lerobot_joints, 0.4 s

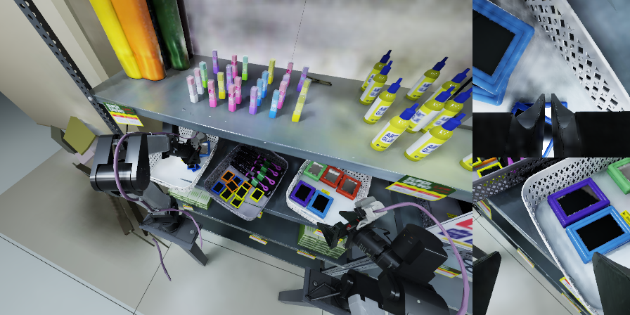R joints -2 13 23 -38 -42 -19, 163 -209 150, 68 65 -34, 69 -72 0, 87. L joints 23 82 38 -18 37 47, 291 346 35, 57 -41 -71, -56 -83 3, 5. Camera -120 1 700, 58 22 -79, 35 -94 0
{"right_j1.pos": -2.1, "right_j2.pos": 12.6, "right_j3.pos": 23.4, "right_j4.pos": -38.3, "right_j5.pos": -42.4, "right_j6.pos": -19.3, "right_grip.pos": 100, "left_j1.pos": 23.1, "left_j2.pos": 82.0, "left_j3.pos": 37.6, "left_j4.pos": -18.5, "left_j5.pos": 37.1, "left_j6.pos": 46.9, "left_grip.pos": 6}

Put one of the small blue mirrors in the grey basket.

{"right_j1.pos": -2.7, "right_j2.pos": 11.9, "right_j3.pos": 21.7, "right_j4.pos": -38.1, "right_j5.pos": -44.1, "right_j6.pos": -20.2, "right_grip.pos": 99, "left_j1.pos": 20.1, "left_j2.pos": 74.7, "left_j3.pos": 35.2, "left_j4.pos": -14.3, "left_j5.pos": 23.5, "left_j6.pos": 26.0, "left_grip.pos": 26}
